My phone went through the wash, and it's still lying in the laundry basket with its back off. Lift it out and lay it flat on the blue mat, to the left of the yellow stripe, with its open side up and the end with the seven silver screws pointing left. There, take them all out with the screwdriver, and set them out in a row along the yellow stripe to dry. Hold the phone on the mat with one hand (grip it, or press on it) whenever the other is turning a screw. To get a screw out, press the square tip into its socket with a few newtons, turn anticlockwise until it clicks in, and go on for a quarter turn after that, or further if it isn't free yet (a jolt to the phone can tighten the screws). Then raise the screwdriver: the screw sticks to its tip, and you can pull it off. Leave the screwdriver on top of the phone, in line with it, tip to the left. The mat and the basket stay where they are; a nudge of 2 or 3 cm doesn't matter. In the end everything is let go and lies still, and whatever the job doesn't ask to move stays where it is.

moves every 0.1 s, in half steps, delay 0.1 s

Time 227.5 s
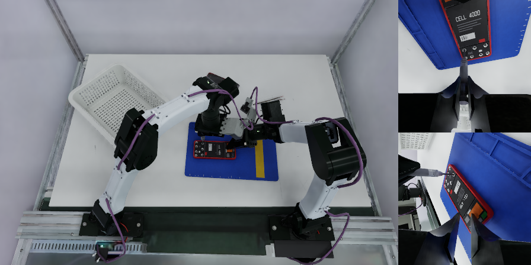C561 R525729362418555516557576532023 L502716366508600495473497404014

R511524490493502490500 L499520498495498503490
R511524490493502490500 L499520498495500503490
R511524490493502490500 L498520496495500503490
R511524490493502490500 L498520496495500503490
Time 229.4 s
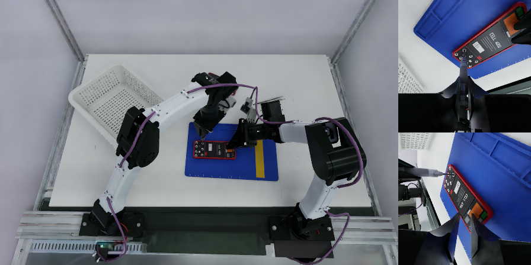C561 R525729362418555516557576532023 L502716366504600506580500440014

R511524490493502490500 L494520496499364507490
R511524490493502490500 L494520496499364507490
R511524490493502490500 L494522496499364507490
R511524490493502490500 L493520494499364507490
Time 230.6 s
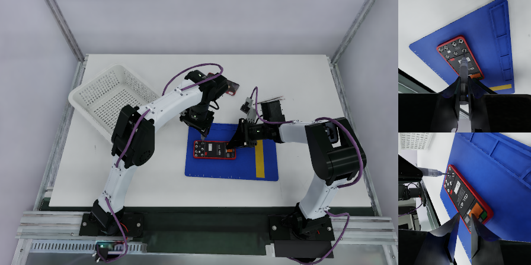C561 R525729362418555516557576532023 L502716366489599501541504591014

R513512494509500487500 L496510500499478503490
R514500498526496485500 L496508500501488502490
R515480499542494485500 L492480497505494497490
R518462500555490485500 L489450494512496492490
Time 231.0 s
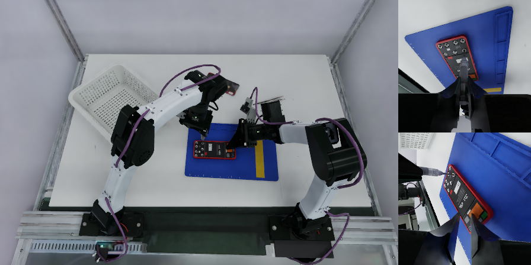C561 R525729362418555518557574536023 L502716366488599500529504596014

R511454508558488486500 L488436493513498490490
R500448520561484489500 L487424491516500488490
R483446530565480492500 L504424503509508478490
R476446533566478495500 L520430515504514465490
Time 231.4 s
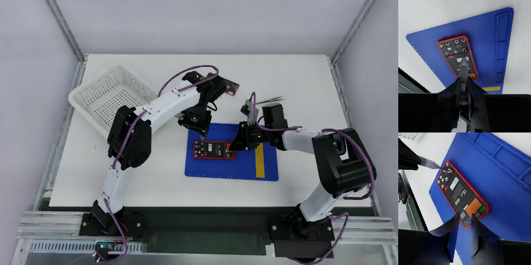C561 R527728362423558526562558552023 L501714365490599501527502596014

R474446534568476494500 L532440525496520458490
R473444537569476496500 L534444530491524453490
R472440540571476495500 L527452529486526456490
R470436540571476495500 L522468518479528461490
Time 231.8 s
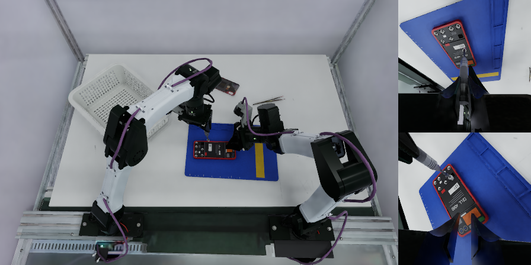C561 R524727364423556532558540571023 L505709367506600497532501595014

R473440537563478497500 L519476511484524470490
R477442531555482499500 L513474505490520478490
R481448526547484502500 L511468504496514482490
R484452523541486503500 L508464507501510484490
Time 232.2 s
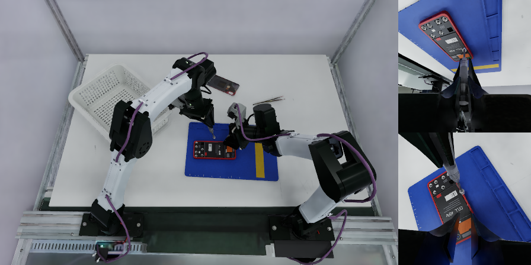C561 R521725367423553536553520583023 L508710371518598487539505592014

R485452520535488504500 L504466509503508488490
R479450517531486505500 L496472506503506492490
R476450511529484506500 L495472504504506494490
R476450509528486507500 L494472501504506494490
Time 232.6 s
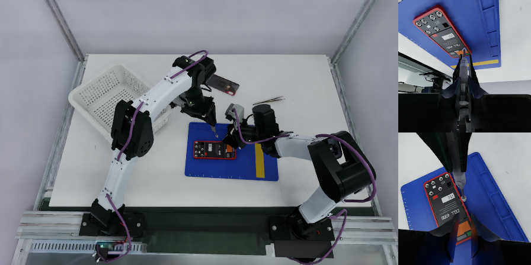C561 R520725369423551538549510586023 L509709372521597486541504591014

R480454509523488507500 L494472501504504494490
R485456509518492509500 L494472501504504494490
R488458508515494508500 L494474501503504496490
R490460507513494509500 L496474502
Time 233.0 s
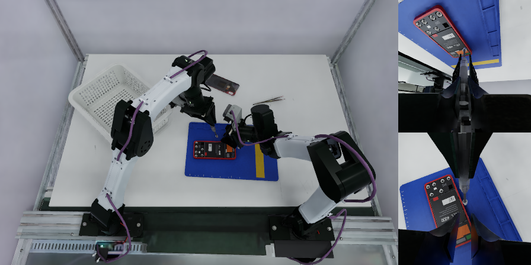C561 R519724369422549538546505588023 L509709372522596486542504591014

R490460507512494507500 L500476500
R491462504511494508500 L501486497
R493466503508494507500 L498494496
R492472502507496506500 L499496498
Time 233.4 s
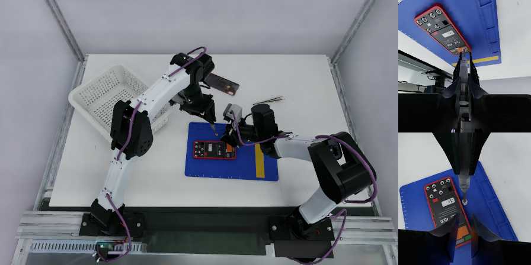C561 R518721370421547539545503589023 L509706373523596486543502590014

R495484503504498505500 L499496498
R497494504
hold
hold
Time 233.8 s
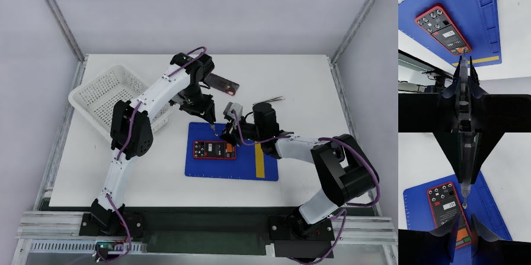C561 R517718370419543539544501590023 L508706372523596486543503590014

hold
hold
hold
hold
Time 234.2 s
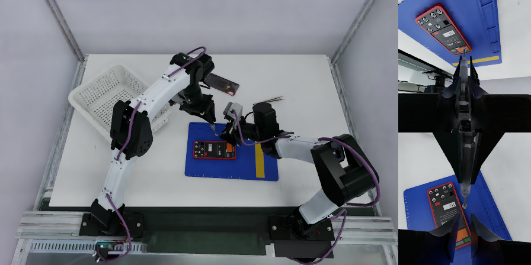C561 R517718370419543539544501590023 L508706372523596486543502590014

hold
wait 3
R489506501497498499500
R480508500497496499500
R474508501497494499500
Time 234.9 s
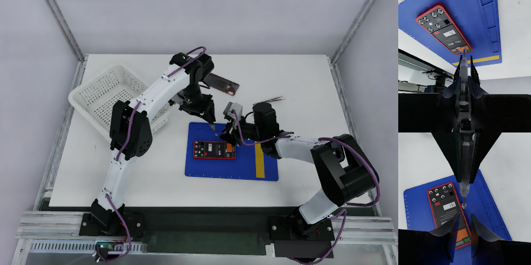C561 R517719370419543539544501590023 L508706372523596486543502590014

R472504502497494499500
R474500506500494500500
R477500507
R477506507497494499500
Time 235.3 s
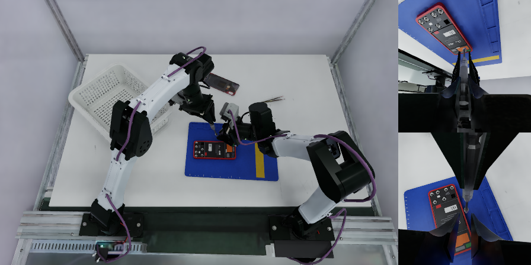C561 R515720370418544537542502591023 L508706372523596486543502590014

R477506507
R481504507
R486504504
R489504501
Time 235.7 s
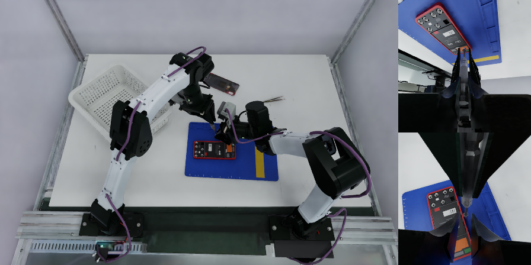C561 R513721371418545535541502591023 L508706372523596487543502590014

R489502501
R489498501
R489496501
R492498502
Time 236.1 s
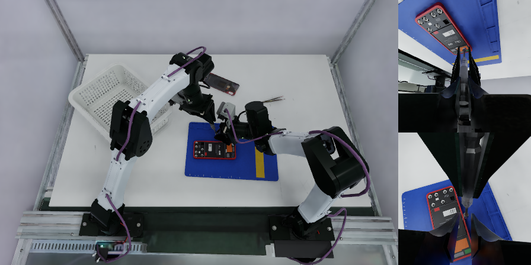C561 R512721371418545535540502591023 L508706372523596487543502590014

R496500500
R499504498
R500502496
R501502497
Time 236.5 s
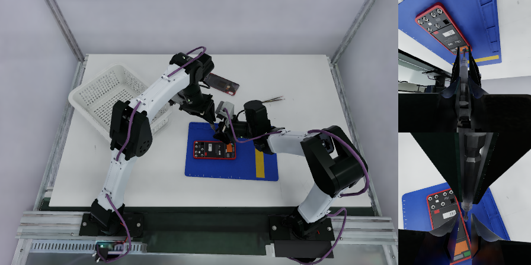C561 R511721371417544534540502592023 L508706372523596487543502590014

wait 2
R501502497499500498484
R501502497499500498484
R500502500499500498489
hold
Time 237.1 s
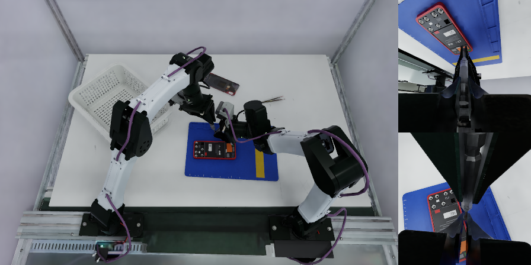C561 R511721371417545534539503592008 L508706372523596486543502590014

hold
hold
R502506499499502498500 L497496504502498499490
R504512498 L491490504
R509520496495502498500 L484474503505496497490
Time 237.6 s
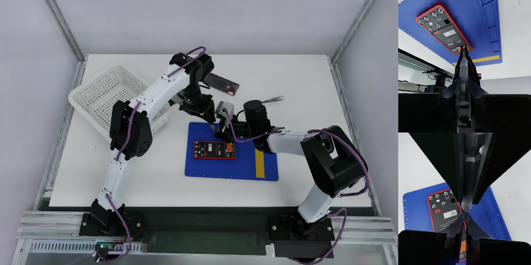C561 R511721371417545534539503592008 L508706372523596486543503590014

R514526498494504496500 L478458504509494496490
R516530497494504496500 L474444506512494492490
R518534496491504495500 L471436509512492492490
R547526506491514485500 L481460507517492503490
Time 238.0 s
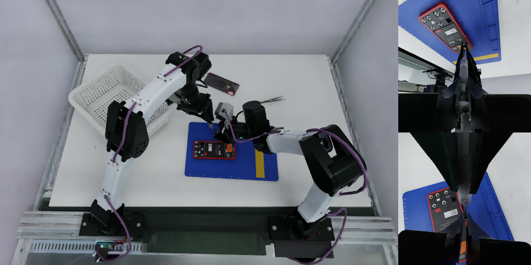C561 R511723370418547533539504592008 L506702372525596489542499591014

R574520516489522472500 L488492499520492515490
R572514517492520473500 L494512496517494516490
R585498526493524470500 L494520487519494522490
R591486530493526470500 L493518481523494525490
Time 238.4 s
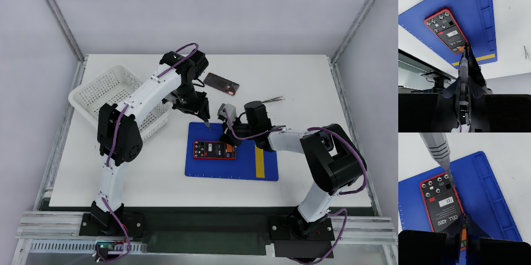C561 R518728370425557533544507589008 L504700371521598496540496592014

R583484527494524472500 L491514485520494524490
R592486527493528470500 L489510472518498525490
R599492522491528467500 L486514467514500524490
R587494516491524471500 L483518468510500522490
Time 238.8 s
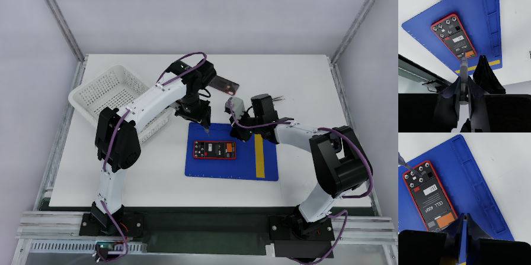C561 R528727375436567537554506584008 L503703366510599502541494591014

R594494522489526468500 L484516470510500522490
R601496521488528466500 L486512480515498522490
R585496517490524469500 L486508489514496520490
R594500517487526468500 L489502496513514514490
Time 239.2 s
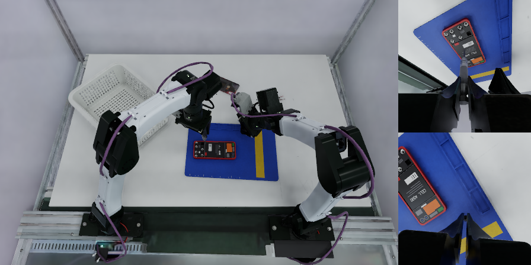C561 R539726378449577539563503577008 L502706360501600505543495590014

R597506514485526467500 L491498504511526510490
R587506512486524469500 L488498508510530506490
R574520512486520476500 L492496506511560508490
R555530505486514480500 L493496508511588508490
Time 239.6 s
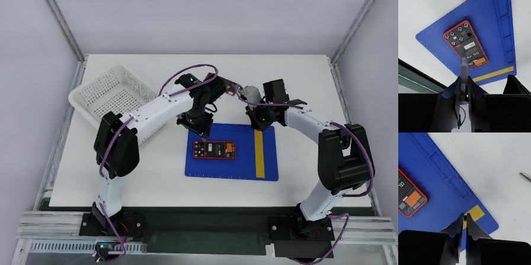C561 R549724382462583540571498570008 L502707359498600509551494586014

R537542503484512485500 L494496507513614509490
R526542503486510489500 L496496511513622509490
R521530503489508492500 L500494513512598507490
R514520507494506496500 L501494515514598507490
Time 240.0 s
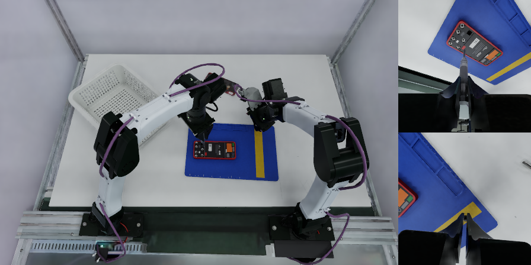C561 R552730382468588535573499568008 L501706358501599511584494555014

R507512510500504500500 L503498516512598507490
R505508511 L504502514512588507490
R506514508500504500500 L508500512512598507490
R507518510498504501500 L510502513512608507490
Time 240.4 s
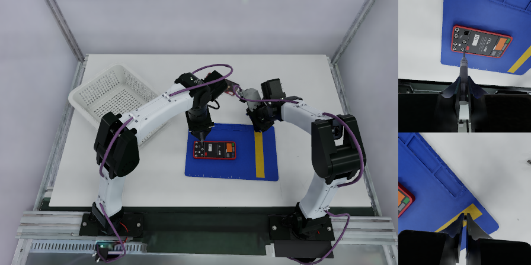C561 R552732382469589533573500568008 L500706358504599514598494516014

R509516509 L510502513509588505490
R508516507497506499500 L513502514509594505490
R505512506 L515504513509602505490
R506510508500504500500 L515506513508586503490
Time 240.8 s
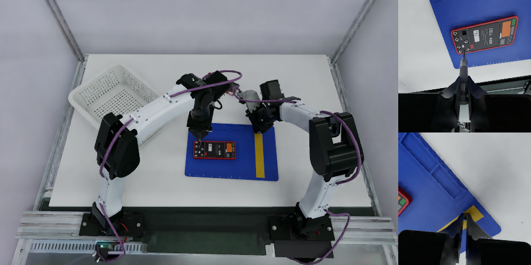C561 R552734382469590531573501568008 L499705359507599514597497475014

R510508506 L517506512505562502490
R510508506 L517506512504536500490
R510508506 L515506513502520499490
R509508505 L517508512502512499490
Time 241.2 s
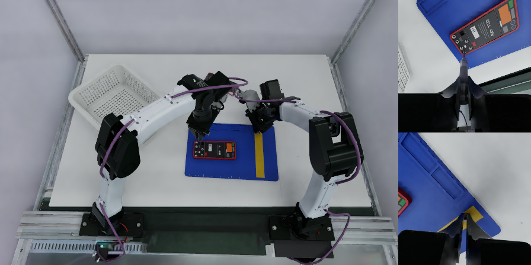C561 R552734382469590532573501568008 L499705359510599514586499449014

R509508505 L517508512502510499490
R506508504 L516508510502506499490
R506508504 L511510506
R506508504 L505508502
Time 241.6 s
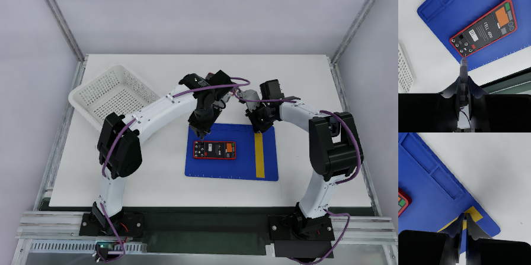C561 R552734383469590532573501568008 L501705360511598514584499445014

R505508502
R504508500
R506508499
R505508497
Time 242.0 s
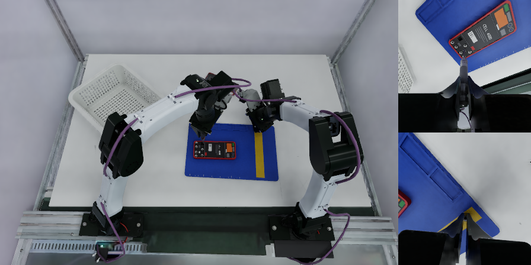C561 R552734383468589532574502568008 L501706360511598514583499444014

R505508497
R505508497
R505508496
R505508496497502499510 L499498498501534502490
R505508496497502499510 L499498498504570505490
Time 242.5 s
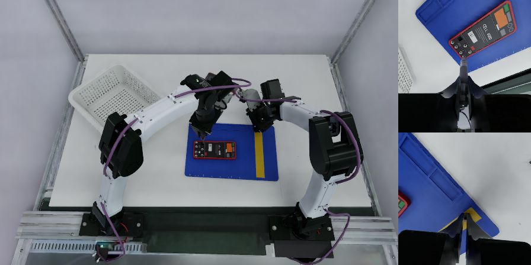C561 R552734383468589533574502567009 L501706360511598514583499444014

R506506495499502498509 L501498497507602506490
R507502492 L503498496508620507490
R506494490501500497500 L503500496508630507490
R507484488504500498500 L500500496509634509490
